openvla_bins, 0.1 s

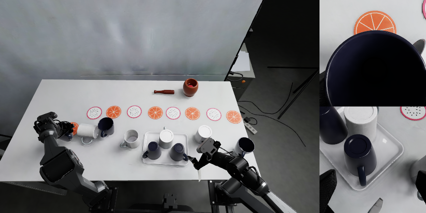R 179 210 803, -47 -4 88, 73 -58 36, 100. L -522 137 897, -18 17 97, 90 -37 23, 83. Camera 952, 0 -55 -84

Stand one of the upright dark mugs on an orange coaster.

121 130 130 122 129 120 255 123 120 138 129 130 131 108
